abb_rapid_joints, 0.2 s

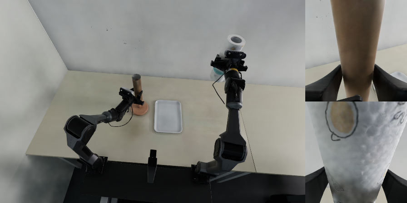R joints -3 86 -93 2 25 -1, 472 -349 479, 97 -11 -22, -11 -99 0, 80. L joints -26 95 -39 -2 -40 1, 412 107 225, 90 -39 -20, -40 -92 1, 49. Camera -178 -15 1030, 54 2 -84, 8 -100 2
T_ROB_R: MoveAbsJ [-3.2,85.8,-93.2,1.8,24.5,-1.0], vmax, fine, tool0;
T_ROB_R: g_MoveTo 80.3;
T_ROB_L: MoveAbsJ [-26.1,94.7,-38.7,-2.2,-39.8,0.6], vmax, fine, tool0;
T_ROB_L: g_MoveTo 49.4;

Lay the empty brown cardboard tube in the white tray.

T_ROB_R: g_MoveTo 39.2;
T_ROB_L: MoveAbsJ [-25.6,86.8,-45.6,-2.3,-24.8,1.8], vmax, fine, tool0;
T_ROB_L: g_MoveTo 44.3;
